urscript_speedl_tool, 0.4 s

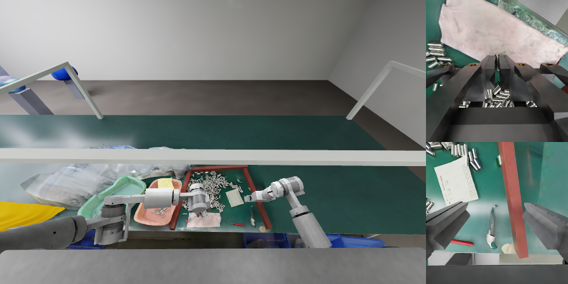R 248 863 381, 0 96 30, 100 0 1, 74. L -62 929 327, 3 100 4, -90 5 -43, 6. Base. Camera 966, 0 70 72, 100 1 0

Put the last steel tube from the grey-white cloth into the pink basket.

speedl(in_tool([0.000, 0.000, 0.000, 0.00, 0.00, 0.00]), a=5) # right
rq_move(0) # right
speedl(in_tool([-0.005, 0.041, -0.022, 0.27, -0.20, 0.04]), a=5) # left
rq_move(252) # left
set_base([0.000, 0.000, 0.000])
